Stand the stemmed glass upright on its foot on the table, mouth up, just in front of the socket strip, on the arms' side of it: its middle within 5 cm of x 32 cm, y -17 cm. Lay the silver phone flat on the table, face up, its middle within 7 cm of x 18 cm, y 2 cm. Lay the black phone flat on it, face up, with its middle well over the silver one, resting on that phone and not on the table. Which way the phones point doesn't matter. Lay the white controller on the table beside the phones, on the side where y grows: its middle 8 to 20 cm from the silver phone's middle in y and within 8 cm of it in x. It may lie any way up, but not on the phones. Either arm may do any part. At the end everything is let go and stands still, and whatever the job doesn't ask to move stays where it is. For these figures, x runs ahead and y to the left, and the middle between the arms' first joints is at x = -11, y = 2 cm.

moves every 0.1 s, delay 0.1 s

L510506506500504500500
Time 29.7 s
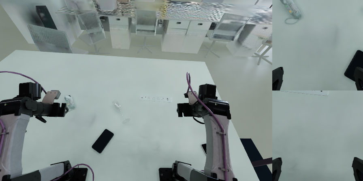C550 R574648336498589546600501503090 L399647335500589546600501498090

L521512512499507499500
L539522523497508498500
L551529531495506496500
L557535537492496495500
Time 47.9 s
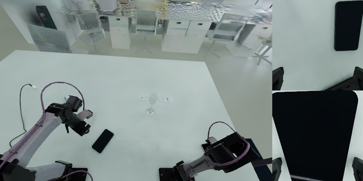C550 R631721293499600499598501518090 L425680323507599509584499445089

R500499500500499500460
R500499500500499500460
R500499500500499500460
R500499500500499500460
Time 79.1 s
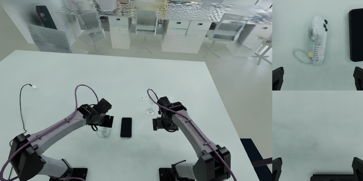C550 R546683323500600503600500501089 L454685335504596528599499490089

done
